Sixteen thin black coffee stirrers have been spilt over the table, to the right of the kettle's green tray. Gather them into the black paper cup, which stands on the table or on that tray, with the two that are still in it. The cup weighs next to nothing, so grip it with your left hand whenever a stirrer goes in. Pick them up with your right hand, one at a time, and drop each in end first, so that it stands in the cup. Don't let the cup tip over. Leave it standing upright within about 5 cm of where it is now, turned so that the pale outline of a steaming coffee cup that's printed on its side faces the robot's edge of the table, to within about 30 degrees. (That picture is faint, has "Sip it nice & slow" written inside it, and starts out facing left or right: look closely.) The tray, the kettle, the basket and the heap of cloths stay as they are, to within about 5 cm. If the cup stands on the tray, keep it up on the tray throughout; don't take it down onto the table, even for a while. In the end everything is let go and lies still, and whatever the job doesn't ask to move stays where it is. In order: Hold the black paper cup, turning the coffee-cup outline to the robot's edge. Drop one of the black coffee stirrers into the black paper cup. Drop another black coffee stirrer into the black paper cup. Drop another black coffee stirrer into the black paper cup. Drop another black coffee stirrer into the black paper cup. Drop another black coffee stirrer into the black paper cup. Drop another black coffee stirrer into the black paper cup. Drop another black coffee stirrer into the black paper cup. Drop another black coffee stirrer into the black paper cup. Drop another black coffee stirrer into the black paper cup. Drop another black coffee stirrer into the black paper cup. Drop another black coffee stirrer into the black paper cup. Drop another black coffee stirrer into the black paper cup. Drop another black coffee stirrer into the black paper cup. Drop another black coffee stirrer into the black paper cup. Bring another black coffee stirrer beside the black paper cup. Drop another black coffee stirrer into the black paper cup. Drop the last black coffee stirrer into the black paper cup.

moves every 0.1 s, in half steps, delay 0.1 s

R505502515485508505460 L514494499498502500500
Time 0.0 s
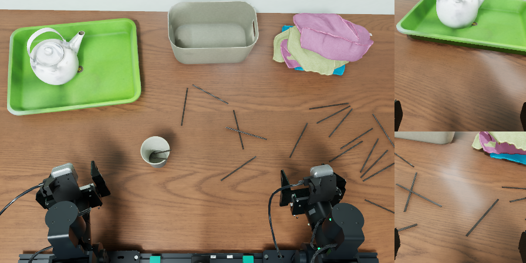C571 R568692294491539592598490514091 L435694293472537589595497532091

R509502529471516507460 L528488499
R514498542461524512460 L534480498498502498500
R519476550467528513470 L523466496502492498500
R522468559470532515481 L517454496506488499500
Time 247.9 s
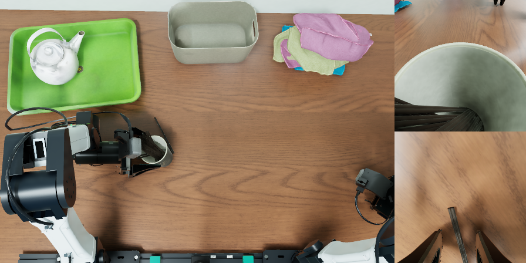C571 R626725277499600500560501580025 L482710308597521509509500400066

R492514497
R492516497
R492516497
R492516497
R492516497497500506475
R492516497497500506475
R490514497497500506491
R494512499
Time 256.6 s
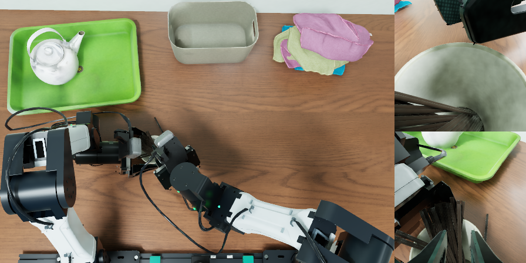C571 R484693307443538573578497563017 L482710308597521509509500400066

R551466435498486504500
R551474433496486502500
R553476435498486502500
R553476437498486502500
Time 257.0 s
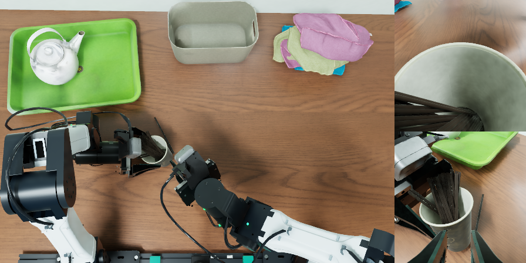C571 R494690297440541569575497567017 L482710308597521509509500400066

R553476437498486502500
R553478437498488502500
R548478441498488504500
R543482450500490504500
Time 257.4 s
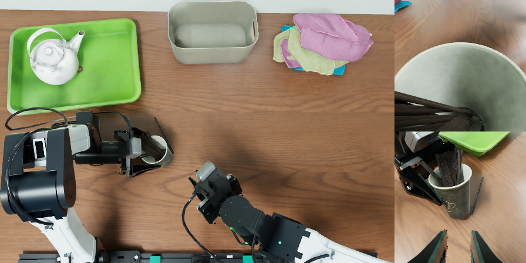C571 R505688287438544565571497570017 L482710308597521509509500400066

R534484459500492504500
R519490472500494504500
R515492475498494504500
R516496478
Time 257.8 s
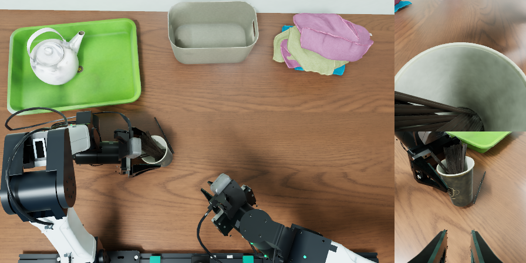C571 R511686281435543563569498573017 L482710308597521509509500400066

R518494478
R514492481
R514494483500498500500
R514496485
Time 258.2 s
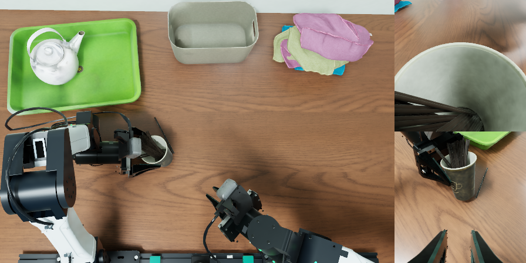C571 R513685278434543561567499574017 L482710308597521509509500400066

R513494487500498502500
R515492490
R511494491
R507498495
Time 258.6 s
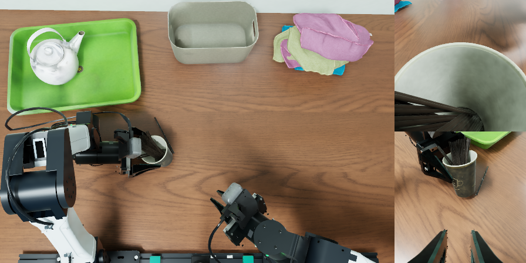C571 R516684276433543560567499575017 L482710308597521509509500400066

R502500496
R502500496
hold
hold
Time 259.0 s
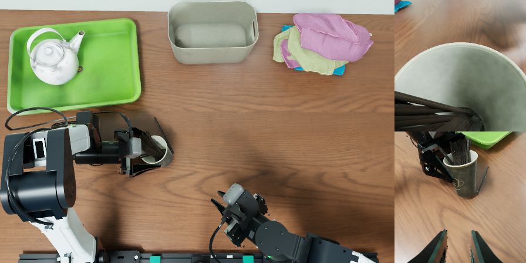C571 R516684275432543560566500575017 L482710308597521509509500400066

hold
hold
hold
hold
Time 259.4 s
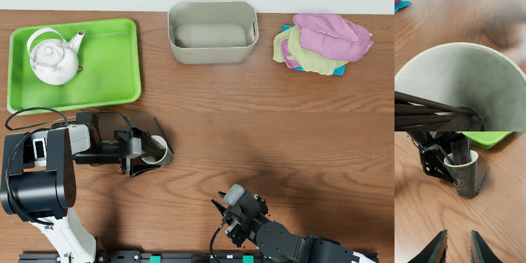C571 R516684275432543560566500575017 L482710308597521509509500400066

hold
R503502530489506493509 L500492500
R506506559477512486509 L500484500
R496500580472514483500 L495482487500496500500
R480482578471510489500 L492478477504494500500
R468482577471506491500 L488482459504492500500
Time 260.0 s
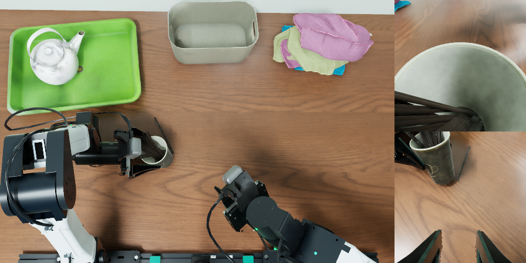C571 R519689285446558561575501566025 L482709306597521509509498400066

R466488579473506491500 L481490450502490500500
R461492580473506491500 L483500454502490500500
R459494582473508491500 L486506460506492501500
R455492584475510491500 L491510475506496501500
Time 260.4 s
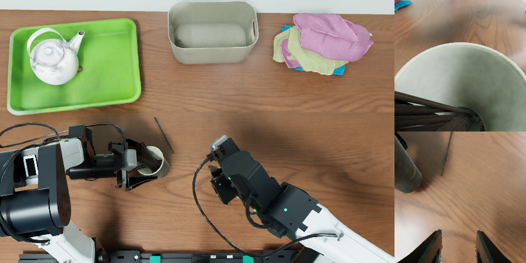C571 R516693298459575552580504559025 L480708299597520513514496401066

R453496586475514491500 L493512487508498501500
R449502585475516491500 L496510496508498501500
R447504585475518493500 L497508494
R443508583473520491500 L499506494
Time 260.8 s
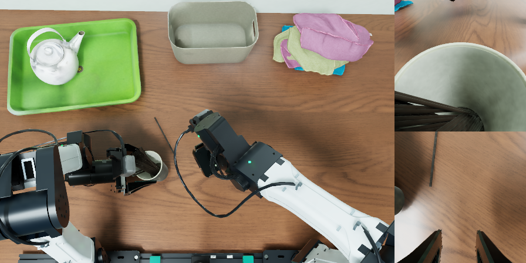C571 R509696309472587540585503553025 L479709297597520515515500401066

R441510580473522491500 L497504494
R434512578471524491500 L499504494
R432516573471526489500 L499504494
R427516565471528489500 L498502496
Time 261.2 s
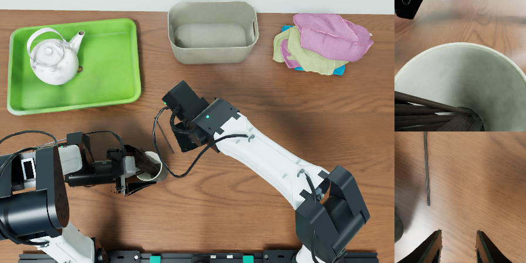C571 R501700319487596524590501544025 L479709297597520515516499401066

R428516553475526491500
R441512542482522498500
R451508527488516503500
R458504516490512503500
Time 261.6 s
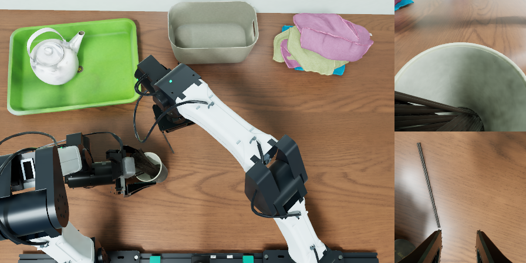C571 R493703327500599511595497532025 L479710296597520516516499401066

R459512506492508503500
R462524498491504505500
R469528493491502505500
R475524493491500505500
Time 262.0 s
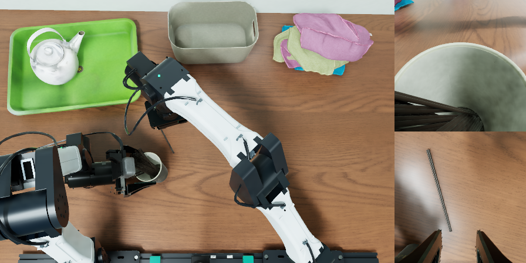C571 R489704327501600507596497528025 L479710297597520516516499401066

R478520496493500505500
R480520498495500506500
R480522496495500506500
R483526494494500503500
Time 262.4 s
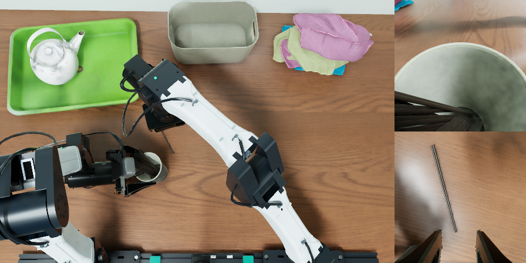C571 R487706326501600505596498528025 L479710297597520516516500401066

R486526497494500503500
R488526497494500503500
R490522499496500504500
R490520499
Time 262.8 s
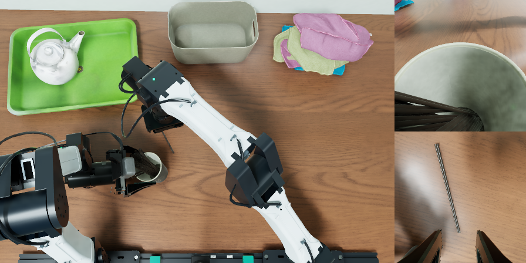C571 R487707326500600504596498528025 L479710296597520516516500401066

R492520497494500501500
R492518497
R492516499
R494504501
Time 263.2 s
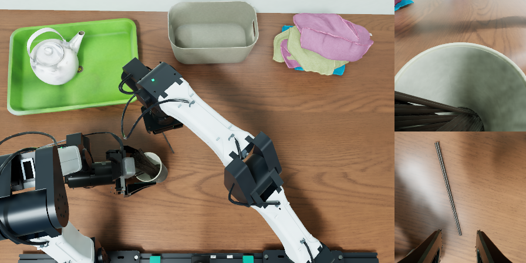C571 R486710325501600502596499528025 L479710296597520516516499401066

R494494503
R495490506
R498494504
hold
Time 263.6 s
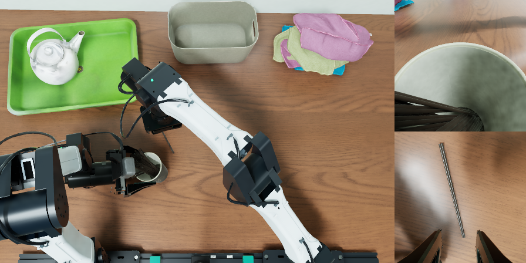C571 R485710326499600502596500528025 L479710296597520516516499401066

hold
hold
R491526505
R483548510
R487544507
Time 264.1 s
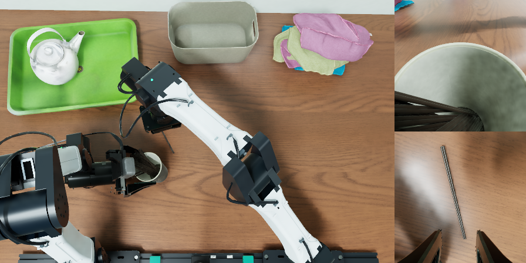C571 R485711326499600502596500528025 L479710297597520516516499401066

R492544503
R492536503
R496526498
R505536488
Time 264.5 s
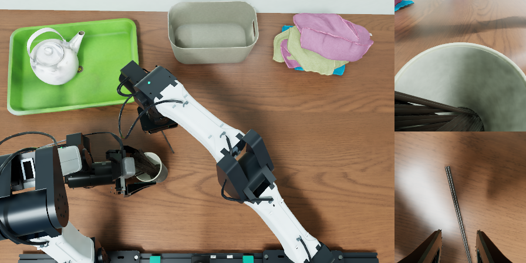C571 R482717328498600503596501528025 L479710297597520516516499401066

R505538488
R505532488
R508534485496500496500
R510534485494500495500
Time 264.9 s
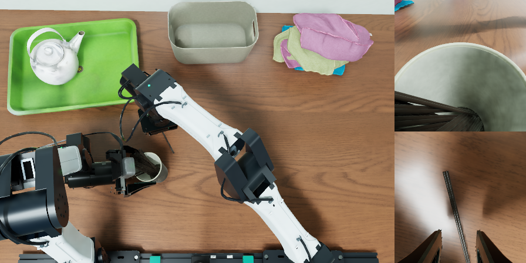C571 R482721329498600503596501528025 L479710297597520516516499401066

R510530485494500495500
R507526489496500496500
R509530487495500493500
R512532485493500493500
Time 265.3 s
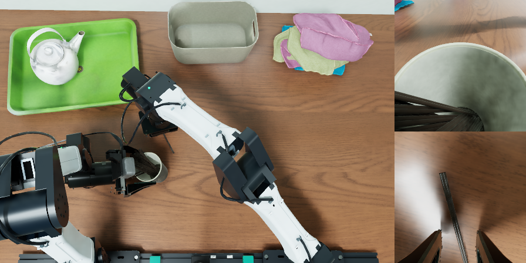C571 R482723328498600503596501528025 L479710297597520516516499401066

R512532485495500493500
R509526487495500493500
R509522487495500493500
R509522487495500493500
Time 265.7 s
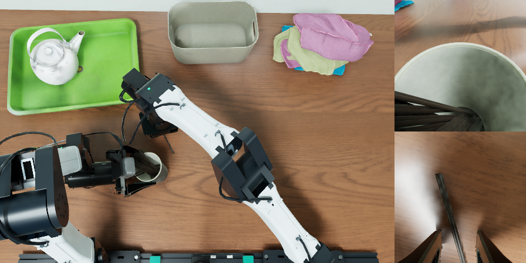C571 R483725328499600502596500528025 L479710297597520516516499401066

R509522489496500496500
R507522489496500496500
R509522487495500493500
R509522487495500493500
R509522487494500495500
R509522489494500495500
R509522489494500495500
R509522489494500495500
R509522489494500495500
R509522487495500493500
R509522487495500493500
R509524489494500495500
R509528489494500495500
R509528487494500495500
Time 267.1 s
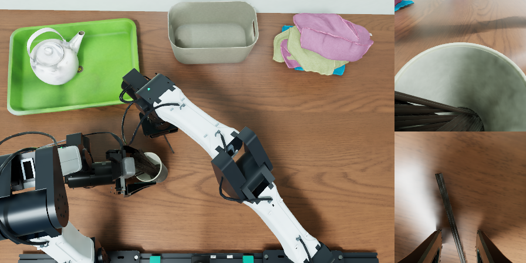C571 R483725328499600502596500528025 L479710297597520516516499401066

R509528487495500493500
R509528487495500493500
R509526489495500493500
R509526487494500495500
R509526487494500495500
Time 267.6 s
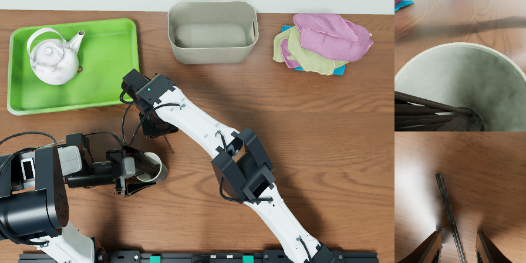C571 R483725328499600503596500528025 L479710297597520516516499401066

R509526487493500493500
R509528487493500493500
R507526491494500495500
R507526491494500495500
R507526489493500493500
R509526489493500493500
R505526490494500495500
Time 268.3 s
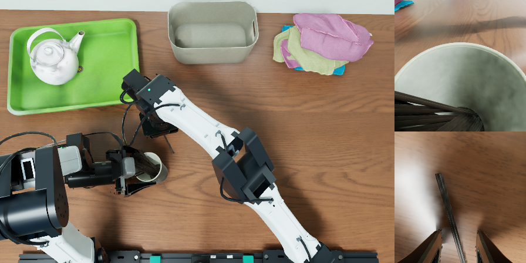C571 R483725328499600503596501528025 L479710297597520516516499401066

R507526491494500495474
R507524491494500495474
R507526489492498495492
R509524491495498493500
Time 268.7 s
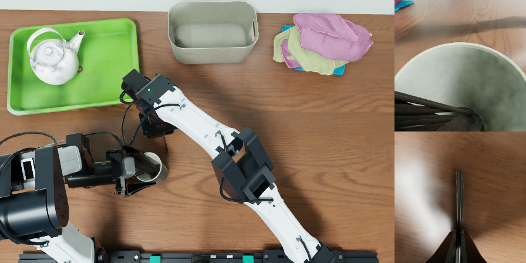C571 R482725328498600503596501528003 L479710297597520516516499401066

R507524493494498495500
R509524493494498495500
R507524493494498495498
R509524493497498494498
R509524493497498494498
R509524493495500493498
R507524493494500495498
R507524493494498495498
R507524493494498495498
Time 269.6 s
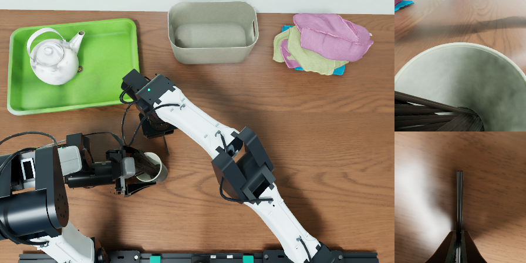C571 R482725328498600502596501528003 L479710297597520516516499401066

R509524493496498496498
R507524493496498496498
R509524491495498493498
R507494493496498496498
R502464498500498500498
R500426500513494507498
R493386507528490517498
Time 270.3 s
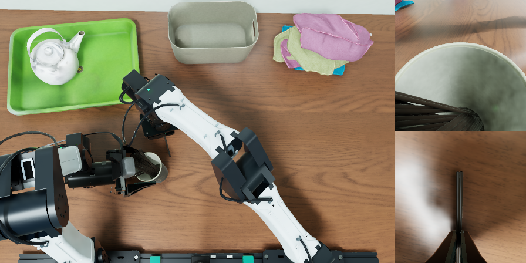C571 R483725326500600501596500528003 L479710297597520516516499401066

R491340505542486524498
R485342512540486524498
R484356522534490522498
R488344521538488522498
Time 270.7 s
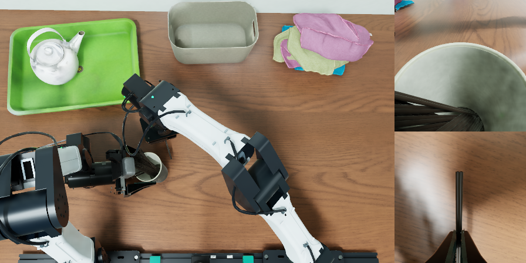C571 R483716323495599509595502532003 L479710297597520516516499401066

R491338507546486525498
R489344507542488524498
R484322500549486529498
R489358507540490522498
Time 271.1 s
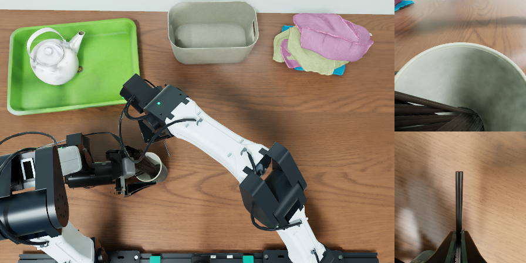C571 R482705322487597521593505537003 L479710297597520516516499401066

R495362491542488522498
R490354485549486527498
R491348471555482530498
R488342465561482534498
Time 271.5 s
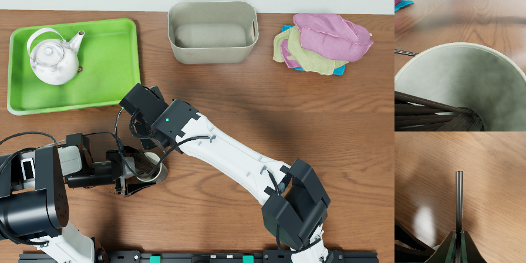C571 R479695319476591534590507544003 L479710296597520516516499401066

R492358461559484532498
R498378460557486530498
R500398460557486528498
R502408460557488528498
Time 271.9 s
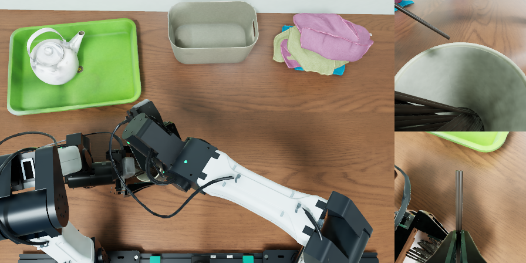C571 R475685310457574552583509555003 L479710296597520516516499401066

R504418464557488528498
R506424466555490528498
R512436477550492523498
R516444484544494519498
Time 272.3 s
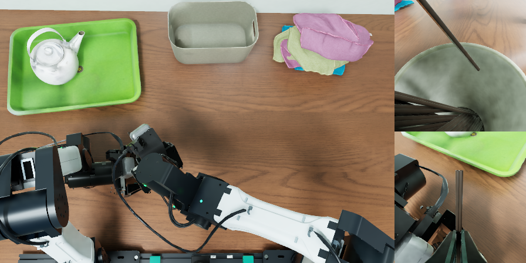C571 R472683302443553563576506565003 L479710296597520516516499401066

R515452492537496516498
R511458495531498515498
R508466501525500513498
R509476507517502510498
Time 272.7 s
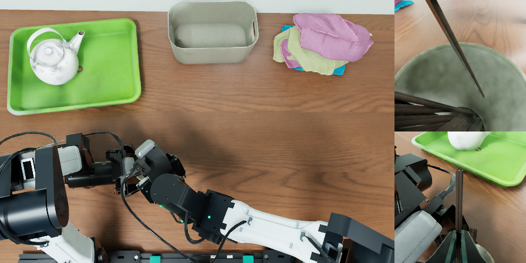C571 R473686298437540567573501568003 L479710296597520516516499401066

R509486509514502505498
R509482511511502507498
R505470511511504509498
R505464513509504509498
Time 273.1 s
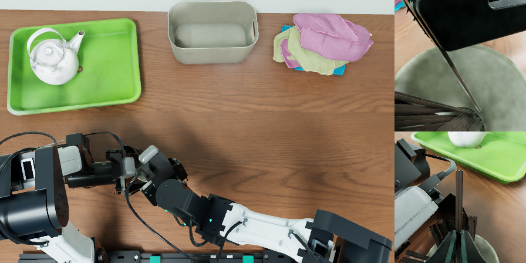C571 R474692298437539567573500569003 L479710296597520516516499401066

R505462515509504509498
R505462515511504511498
R504464517511504511498
R506466517509504509498
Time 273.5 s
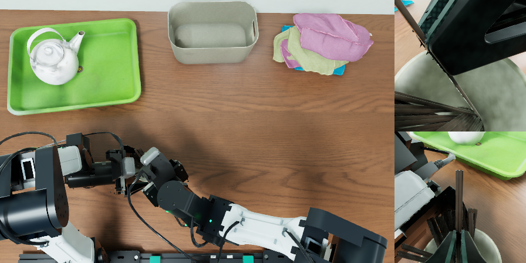C571 R474694298437539567573500569003 L479710296597520516516499401066

R504460517509504509498
R502452516511502509498
R500448516511502511498
R500448516511502511498
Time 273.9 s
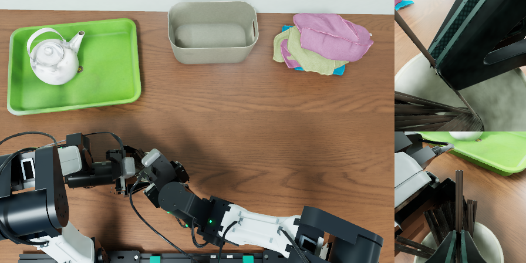C571 R475696297437539567573499569003 L479710296597520516516499401066

R501448514509502511498
R501448514509502509498
R501448514509502509498
R499450512507502511498
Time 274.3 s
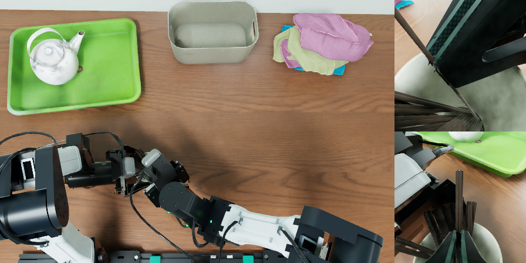C571 R475696298437538567572498569003 L479710296597520516516499401066

R497460510505502509498
R495474506503502506498
R495484506
R495486506
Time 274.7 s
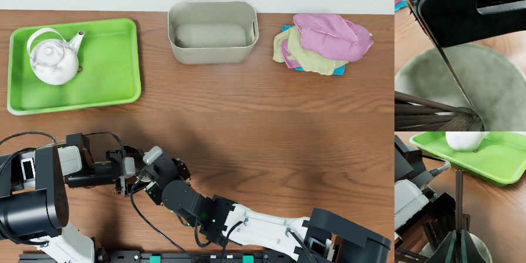C571 R475692299436535568573499569003 L479710296597520516516499401066

R495486506
R496490504
R498494502
hold
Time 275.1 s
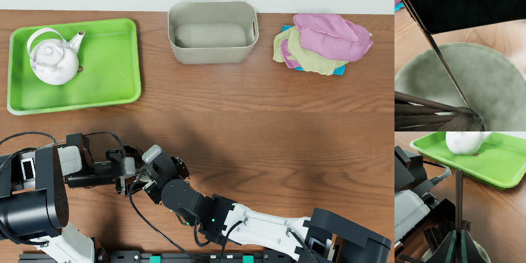C571 R475690299436534569573499568003 L479710296597520516516499401066

hold
hold
R500500500500500500516
R500500498500500500516
R500500498500500500511
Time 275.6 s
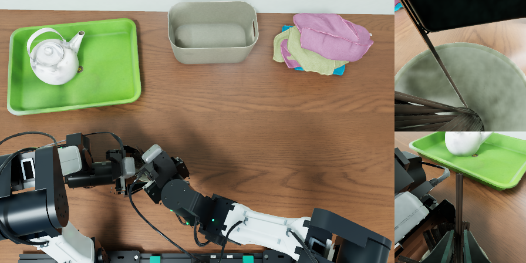C571 R475690299436533569573499568011 L479710296597520516516499401066

hold
hold
hold
R524494482498496498500
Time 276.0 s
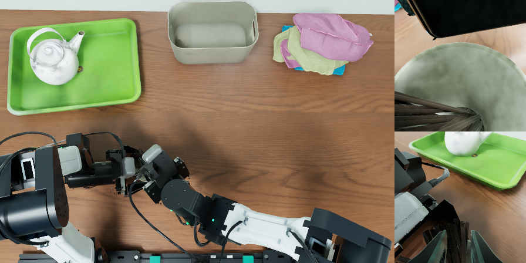C571 R475690299436533569573499568017 L479710296597520516516499401066

R548486467496492496500
R569488453495488493500
R578508448493486491500
R580526450491484487500
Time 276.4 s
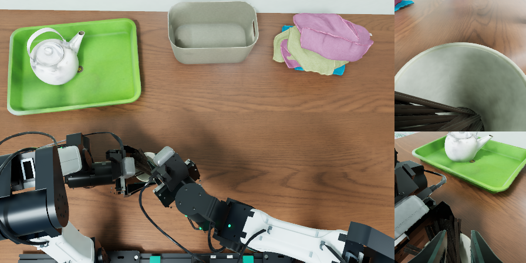C571 R482683296434531569572500569017 L479710296597520516516499401066

R581532452492484485500
R581532454491486487500
R581532454493486489500
R579536456493486489500
